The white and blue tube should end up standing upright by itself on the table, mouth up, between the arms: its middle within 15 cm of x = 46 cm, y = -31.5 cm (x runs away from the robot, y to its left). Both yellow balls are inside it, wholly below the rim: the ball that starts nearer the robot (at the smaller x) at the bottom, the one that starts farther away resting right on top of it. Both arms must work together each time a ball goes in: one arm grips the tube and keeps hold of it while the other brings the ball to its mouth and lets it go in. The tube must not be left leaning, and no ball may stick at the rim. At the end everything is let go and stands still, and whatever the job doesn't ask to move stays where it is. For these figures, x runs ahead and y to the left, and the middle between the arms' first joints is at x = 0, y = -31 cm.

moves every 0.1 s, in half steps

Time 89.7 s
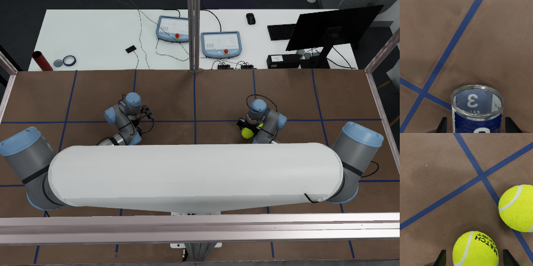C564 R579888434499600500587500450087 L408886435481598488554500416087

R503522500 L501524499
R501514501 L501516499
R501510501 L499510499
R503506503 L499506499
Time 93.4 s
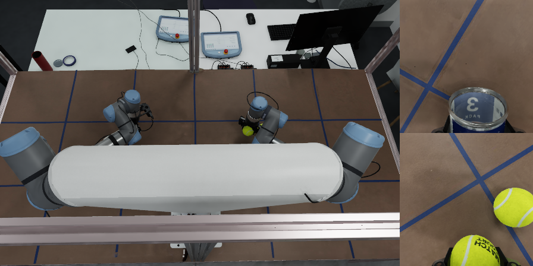C564 R579881435500600500587500450068 L408879435481597488554500416073

R476480498 L534498496
R469474496 L544494495503498497490
R466472496 L547492495504498493490
R465472494 L550488495506498492490
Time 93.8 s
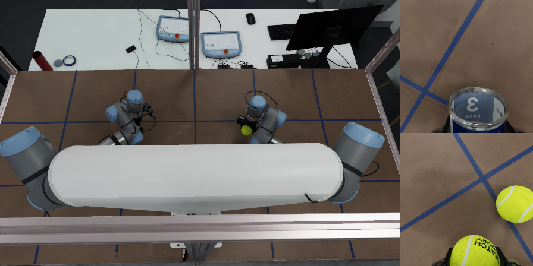C564 R576878434500600500587500450068 L412879435482598488555500417073

R463472493 L553484495508498488490
R463470493 L553482495509498486490
R463470493 L551480493509498486490
R462470494 L548478493509498486490
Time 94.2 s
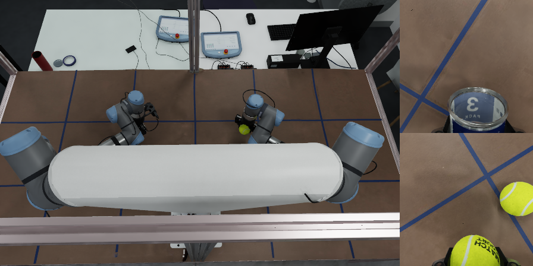C564 R573874434500600500587500450068 L418877435487599492556500417073

R462470494 L548478493509498486490
R462472494 L547478492509498486490
R463472493 L547478492510498485490
R463472493 L547476492510498485490
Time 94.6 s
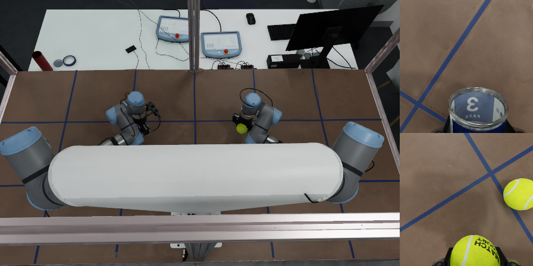C564 R569871433500600500587500450068 L424875434493600496557500418073

R463472493 L547476492510498485490
R463470493 L547476495510498485490
R463470493 L547476495510498485490
R463470493 L547478495510498485490
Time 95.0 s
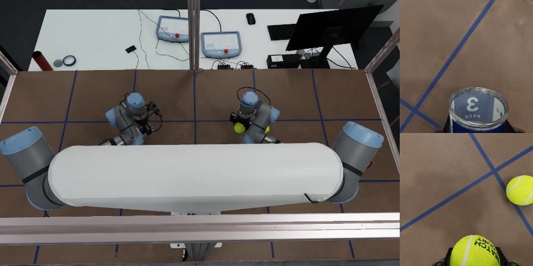C564 R565867433500600500587500450068 L429872434499600500558500418073

R463470493 L547478495510498485490
R463470493 L547478495510498485490
R463472493 L547478495510498485490
R463472493 L548476493510498485490
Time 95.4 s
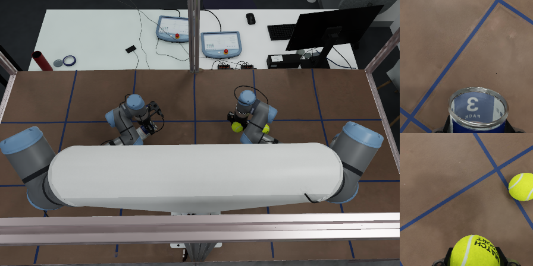C564 R561863432500600500587500450068 L434869433506600504559500419073

R462470494 L548476493510498485490
R465470494 L548476493510498485490
R463470496 L548476493510498485490
R463470493 L548478493510498485490
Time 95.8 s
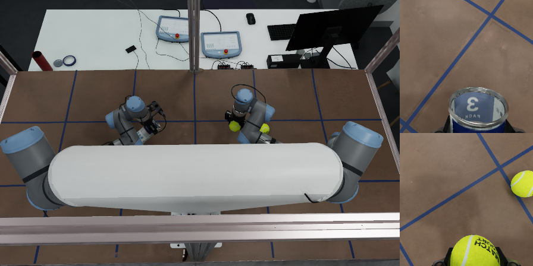C564 R557860432500600500587500450068 L440867433512599509560500420073

R463472493 L546478493512498483490
R463470493 L547478495512498483490
R463470493 L547478495512498483490
R463470493 L547478495513498485490
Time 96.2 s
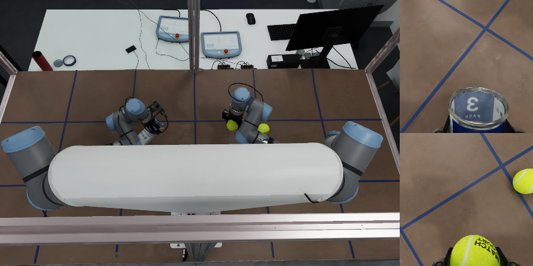C564 R553856431500600500587500450068 L445864432518597514560500420073

R463470493 L548478493513498485490
R463470493 L548476493513498485490
R463472493 L548476493512498483490
R463472493 L548476493512498483490
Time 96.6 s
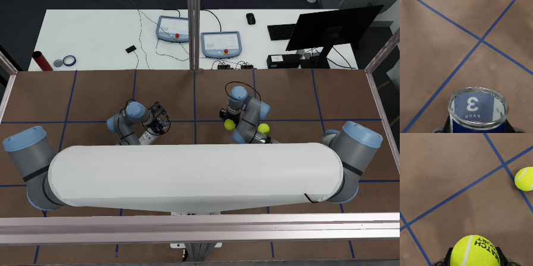C564 R549853431500600500587500450068 L451862432524595519561500421073

R463470493 L548478493512498483490
R463470493 L547478495512498483490
R463470493 L547478495512498483490
R462470494 L548478493512498483490
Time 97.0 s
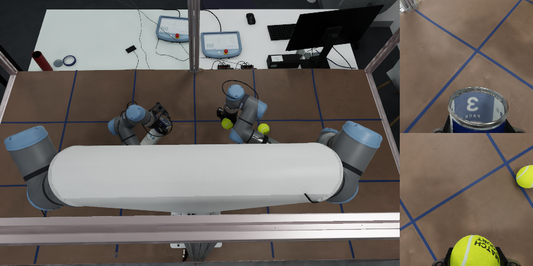C564 R545849430500600500587500450068 L456859431530592524562500422073

R463470493 L548478493513498485490
R463470493 L548478493513496485490
R463470493 L548478493515496484490
R463470493 L548478493513496482490
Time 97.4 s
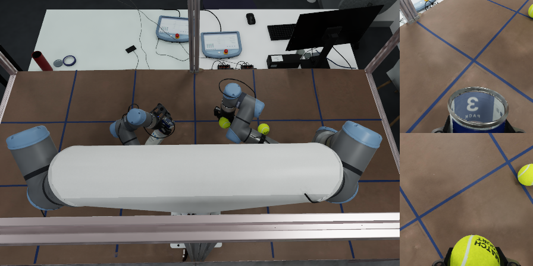C564 R541845430500600500587500450068 L461857431536589530563500423073

R463470493 L548478493513498482490
R463470493 L548480493513498482490
R463472493 L548480493515498484490
R462472494 L548480493515498484490
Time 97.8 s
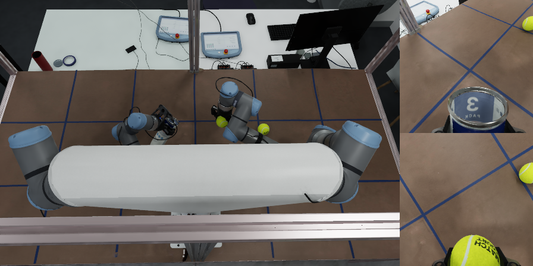C564 R537842429500600500587500450068 L467854430542584535564500423073

R462472494 L548482493516496482490
R462472494 L547482495516496482490
R461474493 L547484495515496481490
R461474493 L548484493515496481490
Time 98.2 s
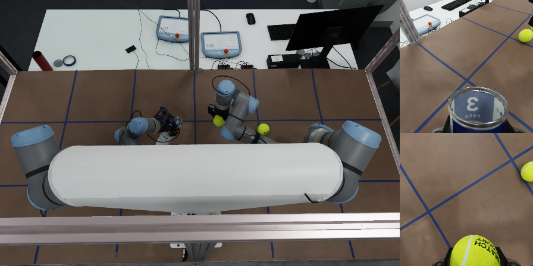C564 R533838429500600500587500450068 L473852430547578541565500424073

R461476493 L548484493515498481490
R461476493 L550484495516498482490
R461476493 L551484493518498481490
R461478493 L550484495518496481490
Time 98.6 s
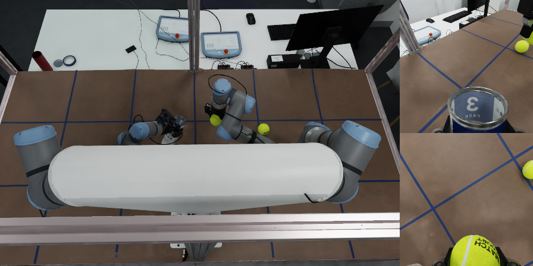C564 R529835428500600500587500450068 L478850429553571547566500425073

R461478493 L551484493519496479490
R459480491 L551486493519496479490
R458480493 L551486493518496478490
R458482493 L553486495519496477490
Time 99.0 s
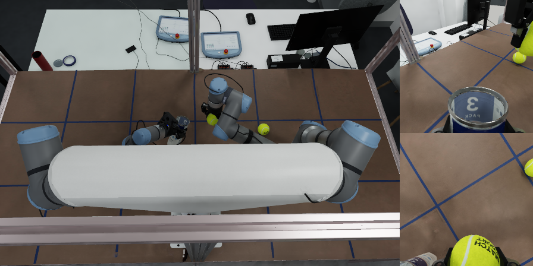C564 R524832427500600500587500450068 L484849429557562553568500426073

R456484491 L553488495519496477490
R456484491 L551488493521496478490
R455488493 L551490493522496477490
R455488493 L551492493522496477490
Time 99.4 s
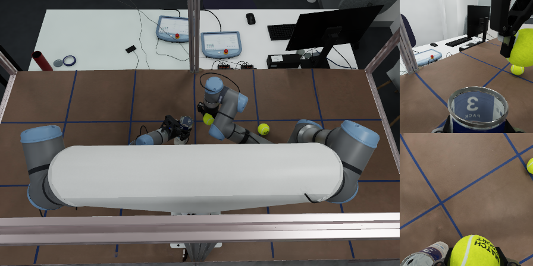C564 R519830427500600500587500450068 L490848428562552559569500428073

R455490493 L551494493522496477490
R452494493 L551496493524496475490
R451496491 L551498493525496474490
R454498491 L547500495524496475490
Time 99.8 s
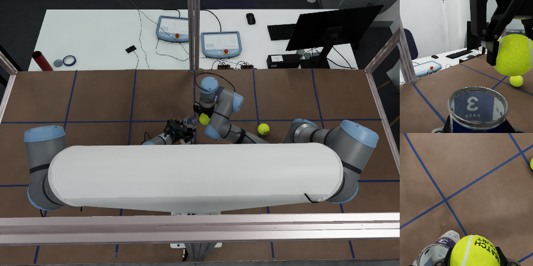C564 R514829426500600500587500450068 L496847428565539564570500429073

R454498491 L541502494522496477490
R454500491 L538504494521498481490
R455500493 L534504496519498482490
R463502493 L527502494515500486490
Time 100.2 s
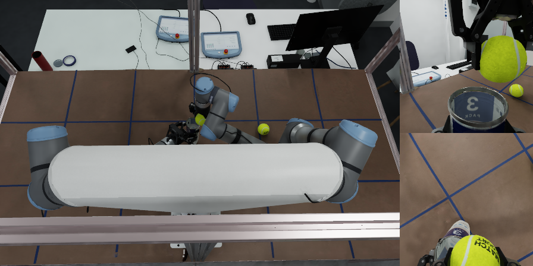C564 R509829425500600500587500450068 L500848428568528568571500430073

R466502493 L523504495510500490490
R469504493 L519506496506500495490
R469506493 L516506496
R470506495 L514506498
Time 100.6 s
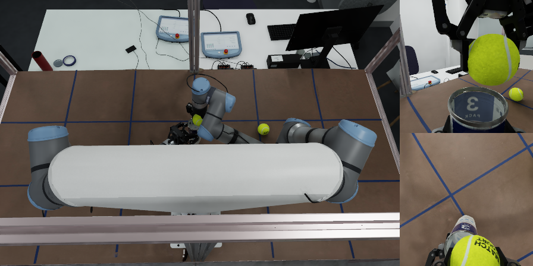C564 R506829425500600500587500450068 L502849427568524569571500430073

R473508495 L511508498
R476510495 L509508497
R479510495 L506510497
R480512496 L506510497
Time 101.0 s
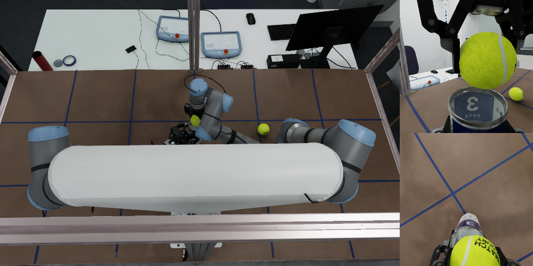C564 R503830424500600500587500450068 L503850427568523569571500430073

R485510495 L504508499
R486510497 L504506499
R489510497 L503506497
R490510498 L503506497
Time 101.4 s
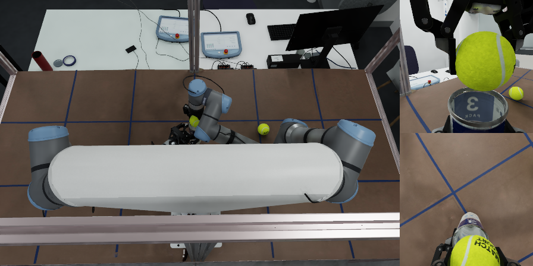C564 R502831424500600500587500450068 L503851427568523569571500430073

R492510497 L503506497
R492510497 L503504497
R492510497 L503504497
R492510497 L504502499
